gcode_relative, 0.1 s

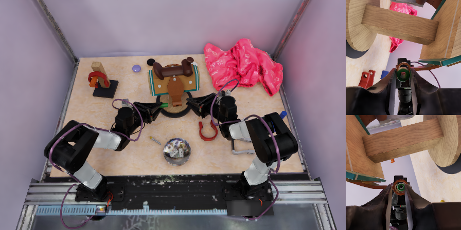R 364 -80 135, 72 66 -20, -25 -2 -97, 21. L 347 58 129, 82 -54 -20, 26 3 97, 19. Camera -161 -26 951, 49 2 -87, 0 -100 -3

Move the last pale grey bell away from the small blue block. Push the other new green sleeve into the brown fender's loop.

T1 G91 G1 X0.2 Y0.6 Z-0.4 A0.0 B0.0 C0.0 S21.4
T2 G91 G1 X0.0 Y0.0 Z0.0 A0.0 B0.0 C0.0 S7.2
